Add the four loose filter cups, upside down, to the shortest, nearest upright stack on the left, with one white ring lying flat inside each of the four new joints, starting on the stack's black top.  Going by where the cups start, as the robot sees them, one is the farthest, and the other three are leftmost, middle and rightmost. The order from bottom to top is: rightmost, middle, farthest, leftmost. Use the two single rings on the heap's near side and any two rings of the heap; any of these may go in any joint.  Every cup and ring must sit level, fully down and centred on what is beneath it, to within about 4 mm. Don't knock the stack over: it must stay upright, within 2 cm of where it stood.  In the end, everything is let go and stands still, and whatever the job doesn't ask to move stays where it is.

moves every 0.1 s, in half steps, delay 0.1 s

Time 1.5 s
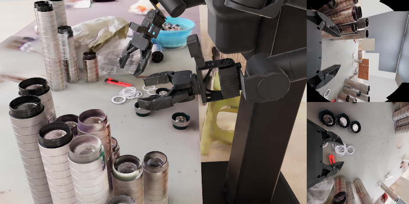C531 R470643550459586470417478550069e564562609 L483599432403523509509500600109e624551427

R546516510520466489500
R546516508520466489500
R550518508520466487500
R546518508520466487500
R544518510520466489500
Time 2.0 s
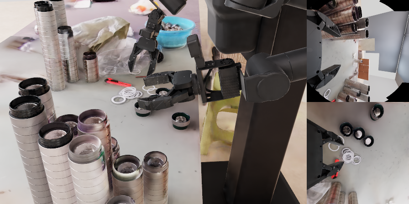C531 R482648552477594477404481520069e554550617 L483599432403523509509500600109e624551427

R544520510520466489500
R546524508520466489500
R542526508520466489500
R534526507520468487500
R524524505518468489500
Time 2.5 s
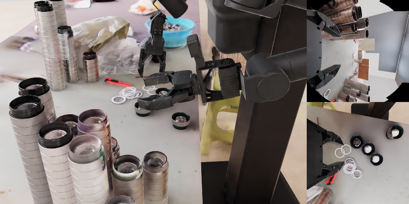C531 R494654555493599490401491487069e545548618 L483599432403523509509500600109e624551427

R514526497516468489500
R510528500516470489500
R502520496510482496500
R498516498504494500500
R500516498
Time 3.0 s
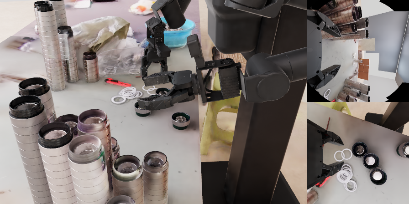C531 R496659555500600500405500467069e543555615 L483599432403523509509500600109e624551427

R498516500
R498514498
R498514498
R498516498
R498510498
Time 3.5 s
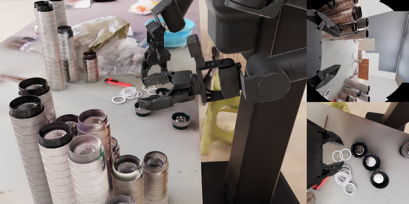C531 R496663556500600500405500467069e543557614 L483599432403523509509500600109e624551427

R498504500
hold
hold
hold
R500500496500486500500
R500500496500474500500
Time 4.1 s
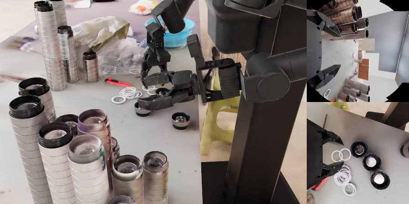C531 R496664555500600500407500464069e543557614 L483599432403523509509500600109e624551427

R500500500500470500500
R500500500502470500500
R500500500502468500500
R502500498500468500500
R500500502500470502500
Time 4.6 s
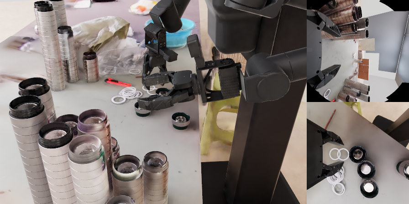C531 R497664553501600499421500439069e541555615 L483599432403523509509500600109e624551427

R500500500500470502500
R500510502502482500500
R496516502
R500516498
R500508498
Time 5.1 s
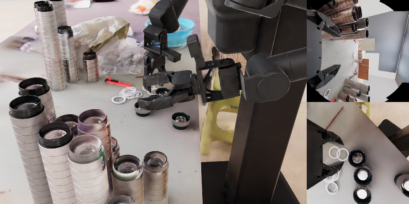C531 R497666553500600500429500429069e540555615 L483599432403523509509500600109e624551427

R500510500
R498512500
R500514500
R498512498
R500508498
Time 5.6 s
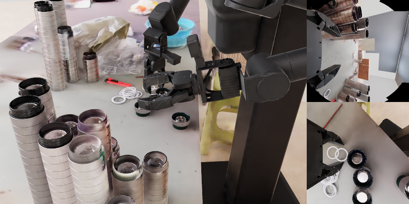C531 R498669554500600500429500429069e540556614 L483599432403523509509500600109e624551427

hold
hold
hold
R498500498500500500481
R498500500500500500481
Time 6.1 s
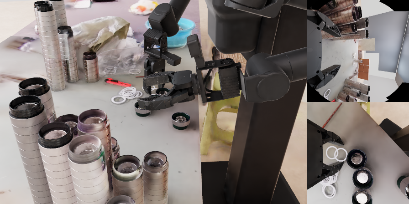C531 R497669553500600500430500429065e540557614 L483599432403523509509500600109e624551427

R500500500500500500485
R504498504500500500493
R504498502500500500493
R504498504500500500493
hold
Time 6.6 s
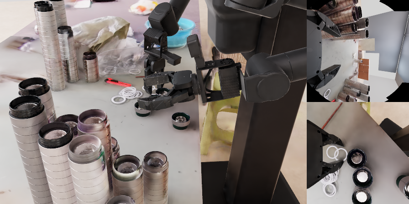C531 R497669553500600500430499429058e540556614 L483599432403523509509500600109e624551427

hold
hold
hold
R500472500 L497512516498500500468
R500444500 L495522532498500500468
R494432488496504498490 L496528540494500504471e485524467
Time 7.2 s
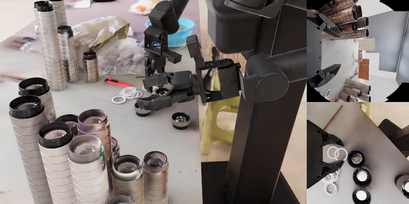C531 R498663553500600500430500429058e540554615 L483602435403524509510501600093e623553426

R493432478494508496490 L498528538488500506483e482524453
R489446480494508498490 L500524538490504504500
R485454467492510498490 L501520530490500504500
R482456451490512496490 L501520526488500504500e483520467
R482460447488510498490 L501520524490500504500e480520455
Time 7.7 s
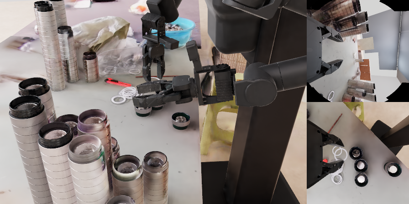C531 R496650546504600493423498436057e538549617 L483607442402520505508512599076e620558421

R480464447488512498490 L499518530488502504500
R480462443488514496490 L501520530488500504500
R480466443488512496490 L501518526490500504500e486520489
R480466443488512498490 L501518524490500504500e481522481
R479466437488512496490 L499520530486502505500
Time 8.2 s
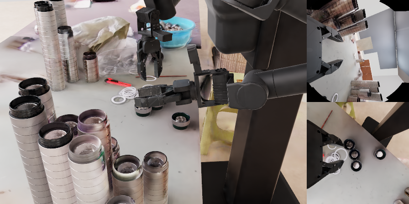C531 R492642533506598483417495445057e537557613 L483612448401516504507523597076e616563417

R482468441488510496490 L501520526488502504500
R480468441488512498490 L501520524490500504500
R479466437488514496490 L499520526488500504500e482524497
R482470439488510496490 L499516524490500504500e480524491
R482472441486512497490 L499520530486500507500
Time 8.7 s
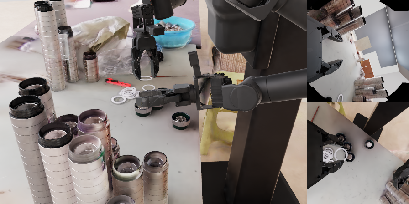C531 R488634518507596472411494455057e535568606 L483616454401513502507534594076e612568418

R482472441486516495490 L499526536484500507500
R481472437484518495490 L496532540484500505500
R481474437482518495490 L496530540482500507500e470536507
R486476439482518493490 L494530542482500507500e464538503
R482476441484520495490 L490528546482502507500
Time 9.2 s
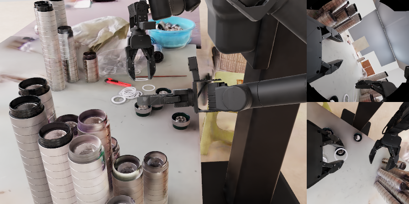C531 R485628504507591458405494470057e532578596 L483624463400507500504549587076e607576421

R482478439484518495490 L488522539482500507500
R483480435482518495490 L487518531482500507500
R483484433482518493490 L487514527482500507500e466530499
R485484431484518493490 L483512527482500507500e462530496
R485490435484518493490 L483506527488502506500
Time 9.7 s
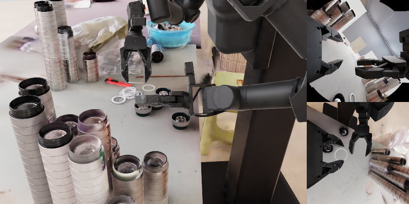C531 R480624488504583445401497488057e532586585 L480628471400501499500563578076e600582424

R488496440484516495490 L489504516
R495502464490510496490 L494502508
R499512474492508496490 L492500506e481510485
R499518476494508496490 L492500506e477512481
R503518478494506496490 L490496508
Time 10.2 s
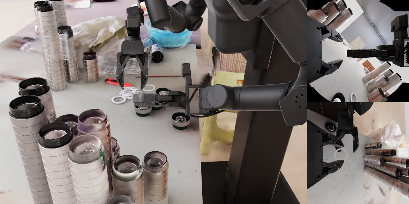C531 R478625478500578437400499499057e534591576 L478629473400500499500565576076e596586423

R501516482 L490496508
R502516488 L488498506
R502512488 L488500508
R504512488 L492502506e481510487
R504512488 L496500504e481508481
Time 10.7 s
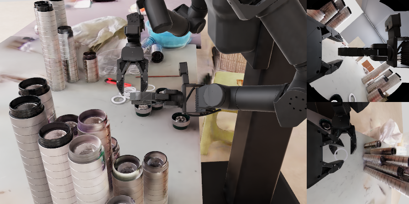C531 R478629475500577436400500500057e536593574 L476629475400500499499564577076e594587422

R502512488 L496496504
R502508490 L498496504
R502504494
hold
hold
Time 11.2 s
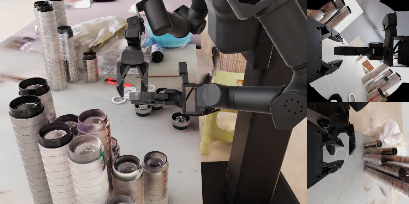C531 R478630474500577436400500500057e536593573 L476629475400500500500564577076e592588421

hold
hold
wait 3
L498500500500500500474
L496500502500500500474
L498500502500500500479
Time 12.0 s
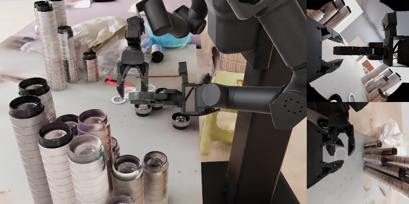C531 R478630473500576436400500500057e536594572 L475629475400500500500564576058e592588421

L500500500500500500492
L498500500500500500493
L498500500500500500493
R500500500500500498527 L500500500500500500493
R500498502500500498527
R499476522502500500522 L507502472504496500490
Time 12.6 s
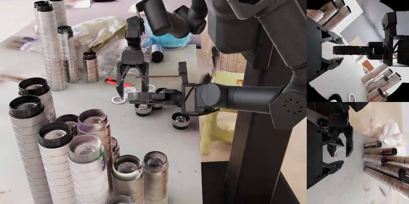C531 R479630473501577436400501499075e536593573 L475629475400500500500564577058e592588420

R498452540502500502509 L516504441510494502490
R493462532 L514506451506496502490e503490464
R504484542506502502500 L516504453508494502490
R520496559514502499500 L518496443516490503490
R520498559514502499500 L518498441516490503490
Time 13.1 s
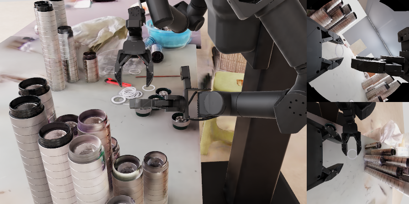C531 R480624484500580440400500501084e536590580 L478628462400498493493556583058e593586414

R524506555512500500500 L520494441516490503490
R528514561514500501500 L522488437518488503490
R528514557512500500500 L520486441514490503490
R530518555512500500500 L518484443514490503490
R529522563514502499500 L518480439518488503490
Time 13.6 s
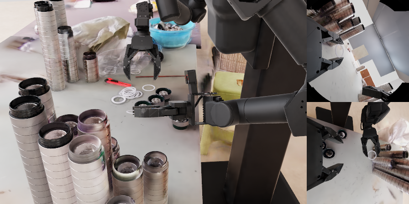C531 R487627498500586449400500500084e539584590 L482625448402496483483542589058e595582409

R528520557514502499500 L518482445516490503490
R526520553516502499500 L518482449518488503490
R528524555518502499500 L518484445524484505490
R532526555518500499500e519480523 L518482443526484505490
R532526553518500499500e519484517 L518486441524484505490
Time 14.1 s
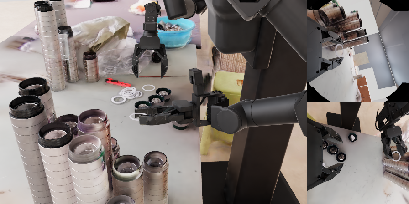C531 R493633512498592462400499503084e542578598 L486620434405497470470523593058e598578406

R534528551518500497500 L520488441524484505490e518486503
R532528551520502497500 L520492441526484505490e518488505
R532530551520502497500 L522496439522484505490
R532530547520500499500e516492507 L520498439518486505490
R530534551520500499500e526496505 L522502437510494502490
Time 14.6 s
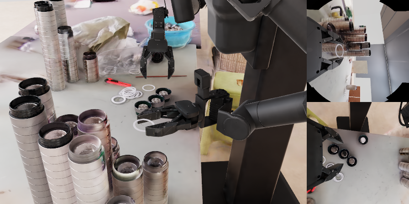C531 R499639526498598479400499504084e545574602 L490618418410500456456501590058e601574404

R538542549518500495500 L521502435
R532540547518500497500 L522502439
R526536543518502499500 L518502449
R519524525512500498500e518508491 L513502471
R513522518512500498500e517516483 L511502476
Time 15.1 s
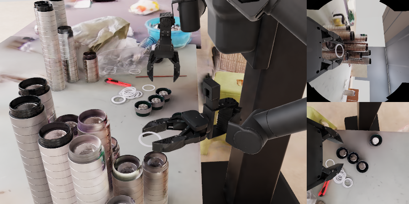C531 R506648536500600493400500504084e548574602 L494618405410500456456500590058e601569397

R509526516512502500500 L511502474
R513526514512502498500 L509502474e506488494
R504520508506500500500 L509502480e506492498
R500518500e522508491 L509502480
R502516500e526506491 L507502484
